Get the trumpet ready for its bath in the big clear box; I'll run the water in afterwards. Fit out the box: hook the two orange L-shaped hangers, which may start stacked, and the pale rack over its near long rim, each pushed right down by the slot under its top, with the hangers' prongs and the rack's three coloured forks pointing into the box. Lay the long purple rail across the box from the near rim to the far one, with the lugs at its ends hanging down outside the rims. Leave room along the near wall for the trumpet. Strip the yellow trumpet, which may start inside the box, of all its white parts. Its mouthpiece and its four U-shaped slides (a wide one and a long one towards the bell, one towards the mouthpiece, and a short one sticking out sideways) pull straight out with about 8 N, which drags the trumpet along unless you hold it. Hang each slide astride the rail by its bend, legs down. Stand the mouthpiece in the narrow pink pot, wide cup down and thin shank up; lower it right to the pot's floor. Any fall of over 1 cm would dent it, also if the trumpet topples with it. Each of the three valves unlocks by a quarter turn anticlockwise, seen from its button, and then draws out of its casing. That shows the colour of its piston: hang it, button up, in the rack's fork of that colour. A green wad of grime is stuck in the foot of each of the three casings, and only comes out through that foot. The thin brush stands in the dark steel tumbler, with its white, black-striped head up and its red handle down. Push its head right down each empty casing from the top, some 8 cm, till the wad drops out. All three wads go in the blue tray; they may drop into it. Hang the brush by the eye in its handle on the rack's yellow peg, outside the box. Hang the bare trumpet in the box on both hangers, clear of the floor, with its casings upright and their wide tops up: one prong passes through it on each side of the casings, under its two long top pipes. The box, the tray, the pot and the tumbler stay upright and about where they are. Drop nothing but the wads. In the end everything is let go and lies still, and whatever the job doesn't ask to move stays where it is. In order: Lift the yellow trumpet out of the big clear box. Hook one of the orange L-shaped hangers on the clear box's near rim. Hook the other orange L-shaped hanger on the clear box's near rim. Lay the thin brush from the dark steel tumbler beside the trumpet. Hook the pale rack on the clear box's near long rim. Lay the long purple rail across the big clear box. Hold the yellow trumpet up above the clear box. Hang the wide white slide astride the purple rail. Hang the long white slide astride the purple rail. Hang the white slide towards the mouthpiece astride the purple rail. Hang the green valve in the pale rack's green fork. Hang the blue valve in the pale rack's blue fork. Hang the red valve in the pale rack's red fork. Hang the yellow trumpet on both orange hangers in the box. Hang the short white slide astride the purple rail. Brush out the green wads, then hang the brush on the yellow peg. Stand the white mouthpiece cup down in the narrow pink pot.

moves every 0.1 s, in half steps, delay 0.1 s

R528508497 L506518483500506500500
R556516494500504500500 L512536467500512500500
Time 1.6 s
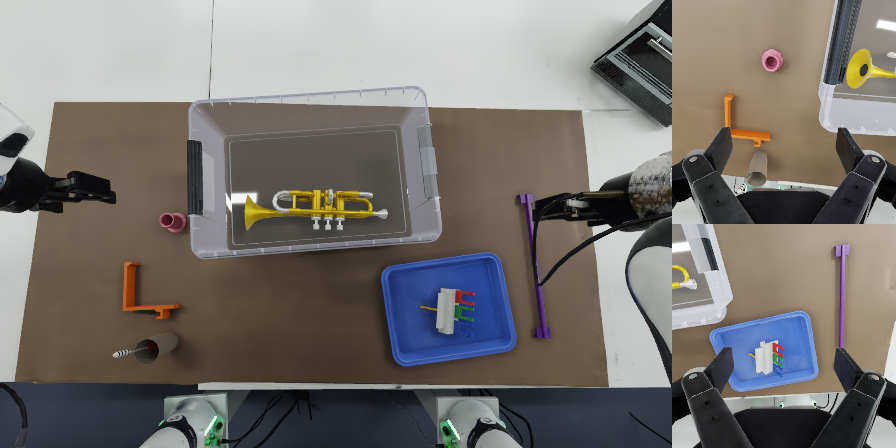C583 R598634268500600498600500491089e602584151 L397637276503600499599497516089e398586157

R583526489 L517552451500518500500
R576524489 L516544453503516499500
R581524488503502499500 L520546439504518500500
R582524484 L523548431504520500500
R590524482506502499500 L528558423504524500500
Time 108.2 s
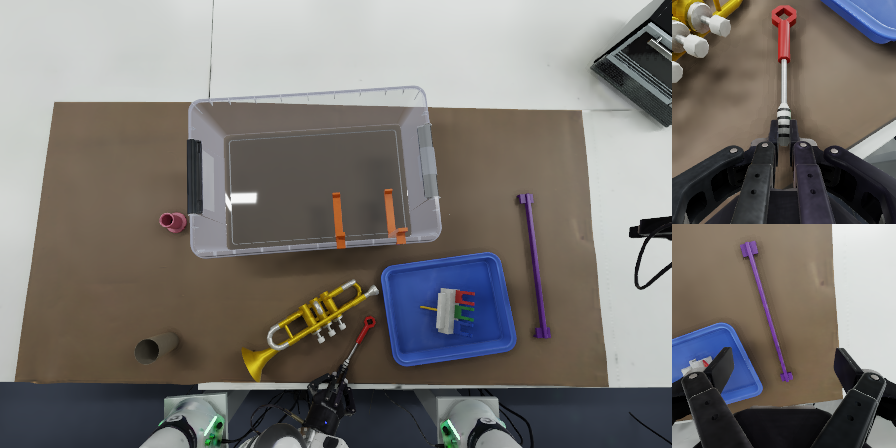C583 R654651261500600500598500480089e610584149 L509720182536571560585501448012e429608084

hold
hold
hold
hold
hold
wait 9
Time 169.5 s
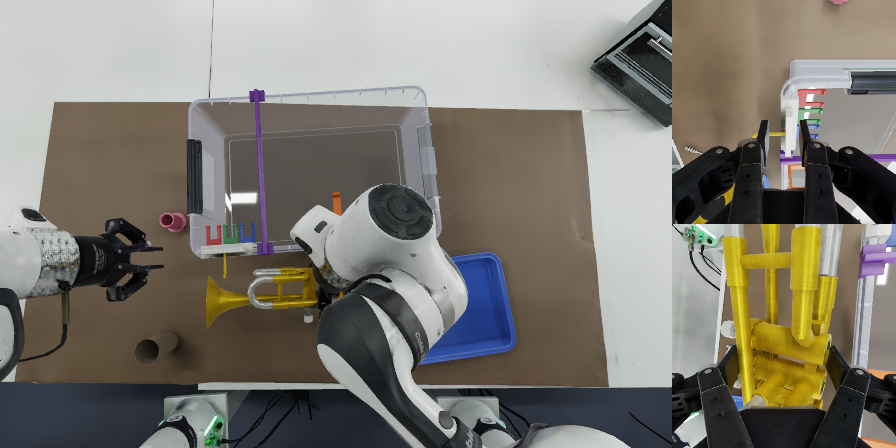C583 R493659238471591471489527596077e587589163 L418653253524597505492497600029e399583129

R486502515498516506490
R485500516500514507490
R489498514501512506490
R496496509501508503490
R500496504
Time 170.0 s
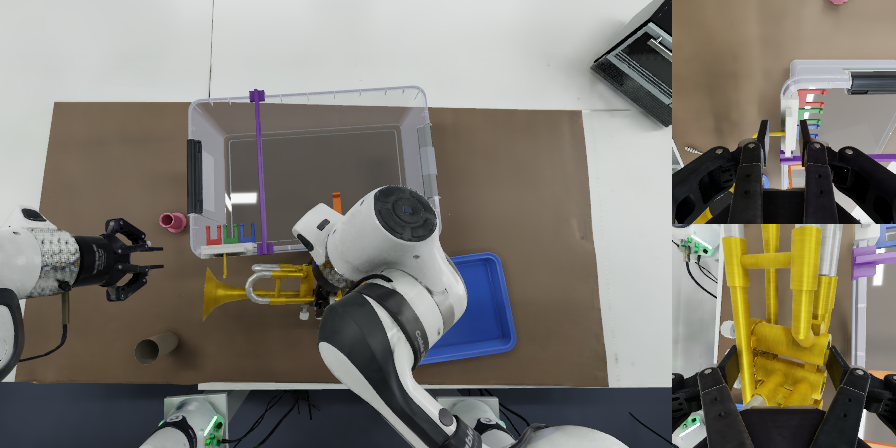C583 R491660240467590473494527596077e587589162 L418653253524597505492497600029e399583129

R500496500
R499496497
hold
hold
hold
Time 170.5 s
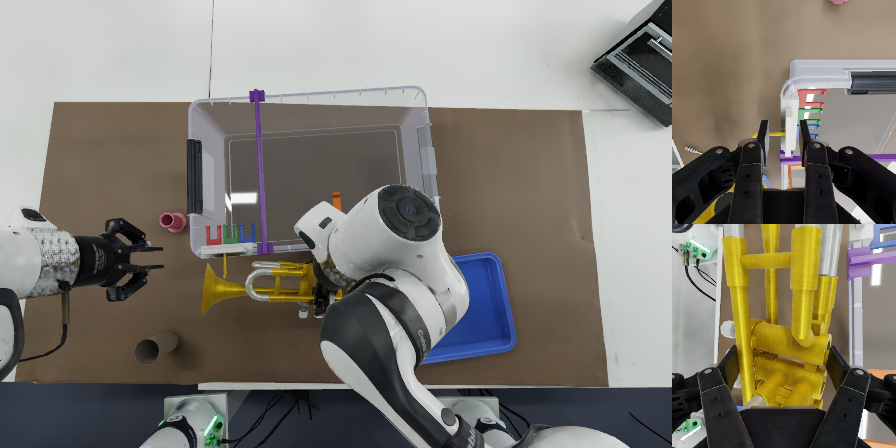C583 R491659240466590473495527596077e587589162 L418653253524597505492497600029e399583129

hold
hold
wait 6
L522462495501504491500
L544426490503508485500
L567396481505514477500
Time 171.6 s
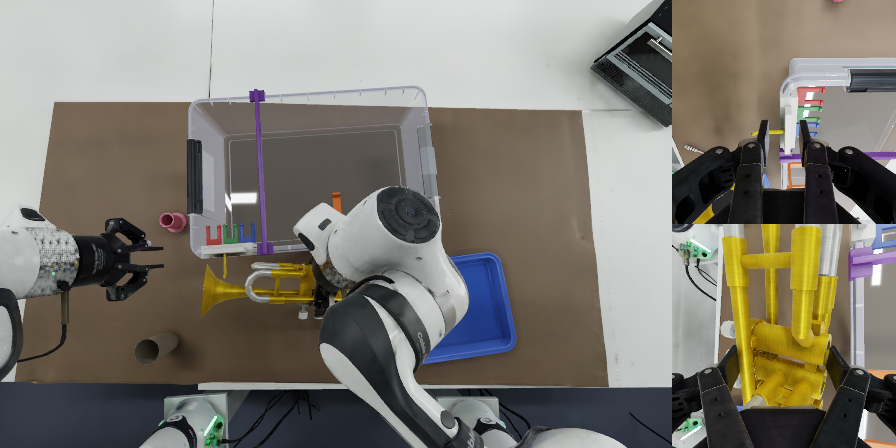C583 R491659240467590473495527596077e587589162 L420650253526596505493496600029e399583129

L579382473506518473500
L593390462509520468521
L603402455509522463521
L605436451510520462540
L600464448509520463528
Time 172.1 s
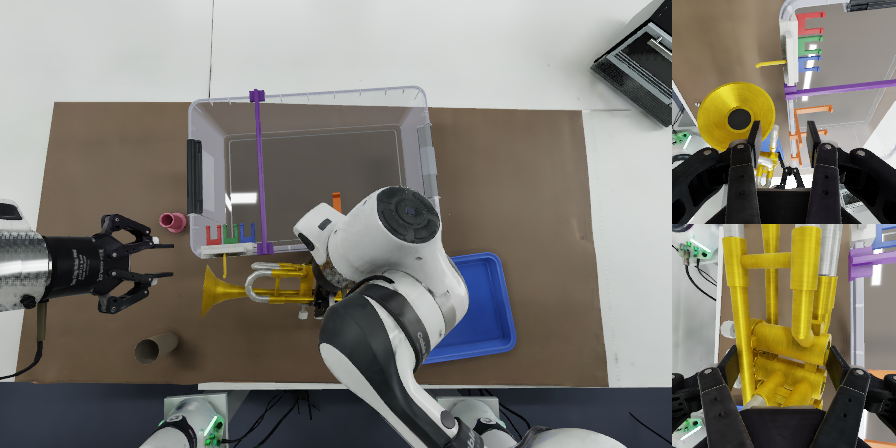C583 R491659240467590473495527596077e587589162 L436632251543590507502492600046e398583127

L585486453507516467520
L579512456508514469517
L576530459508510472506
L573538461509508475506
L554532464507504481500
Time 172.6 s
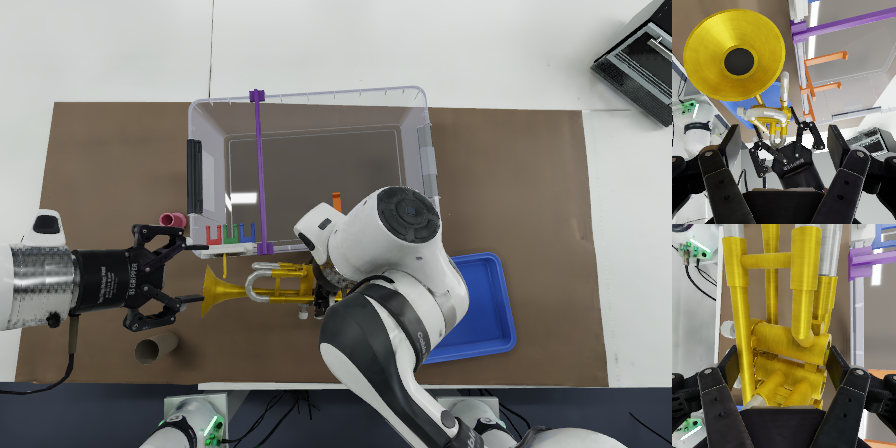C583 R491659240467590473495527596077e587589162 L453630246560580504510487599076e397584124

L543528466507504485500
L535524468506502487500
L533522471506502487500
L530522472505500489500
L526520474504500491500
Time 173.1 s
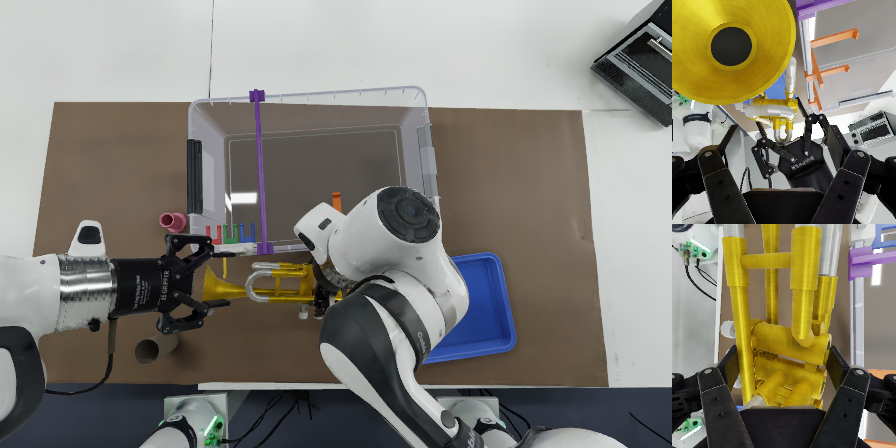C583 R491659240467590473495527596077e587589162 L461636244567574504512484598076e396584122

L523516475505500492500
L521514475505500492500
L520512477505500492500
L518512476504500493500
L517510478504500493500
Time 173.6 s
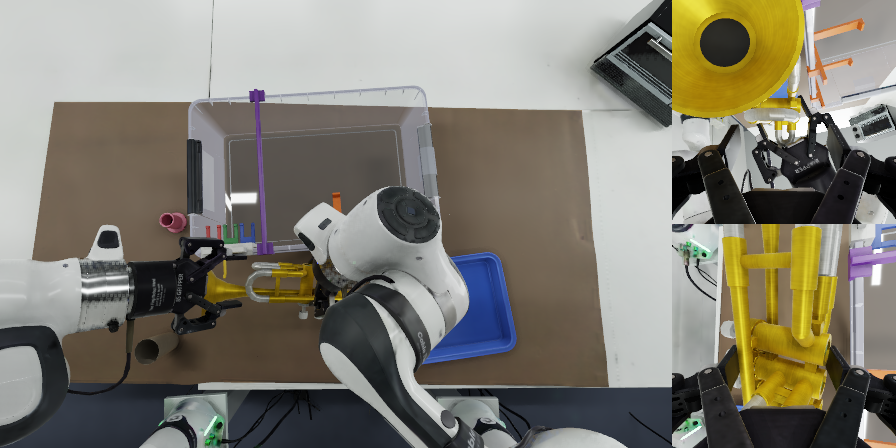C583 R491659240467590473495527596077e587589162 L465638243570572504512483598076e396584122

L512506477503500495500
L509502479
L506500480
L505500482
L505500482
L505500482
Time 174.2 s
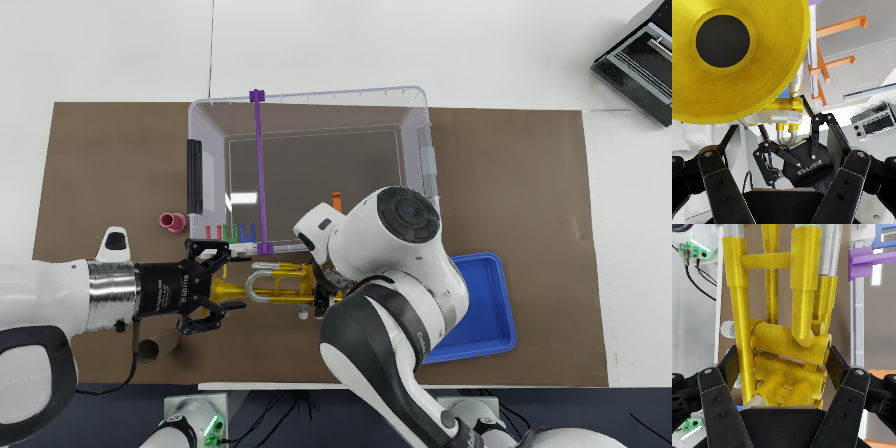C583 R491659240467590473495527596077e587589162 L466639242570571504513482598076e396584122

L502500482
L500498486
L497498491
L497498498
hold
